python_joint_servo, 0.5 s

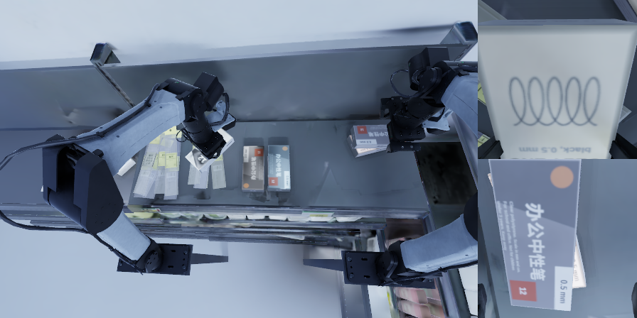R joints -4 100 78 -62 0 84, 341 -334 107, 11 0 -99, -99 -3 -11, 97. L joints -26 105 82 -66 0 16, 306 162 90, 0 -1 -100, -67 -74 0, 62. Camera 11 -2 710, 38 11 -92, 4 -99 -10
right.servo_j([-0.070, 1.743, 1.366, -1.085, -0.007, 1.469])
right.gripper.move(0.097)
left.servo_j([-0.451, 1.839, 1.425, -1.149, 0.002, 0.286])
left.gripper.move(0.062)

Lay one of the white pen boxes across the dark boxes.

right.servo_j([-0.079, 1.771, 1.393, -1.076, -0.016, 1.487])
right.gripper.move(0.098)
left.servo_j([-0.750, 2.150, 1.841, -1.287, -0.006, 0.694])
left.gripper.move(0.030)
